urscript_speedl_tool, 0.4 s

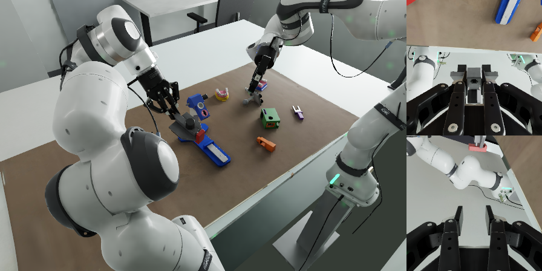R 176 491 739, -40 33 -86, -10 91 40, 34. L -94 527 630, 48 84 -27, 66 -15 73, 21. Camera 868, 0 70 71, 100 0 0

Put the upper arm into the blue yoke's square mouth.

speedl(in_tool([-0.002, 0.000, 0.002, -0.01, 0.00, 0.01]), a=5) # right
rq_move(156) # right
speedl(in_tool([-0.042, 0.106, -0.010, -0.05, 0.05, 0.02]), a=5) # left
rq_move(255) # left
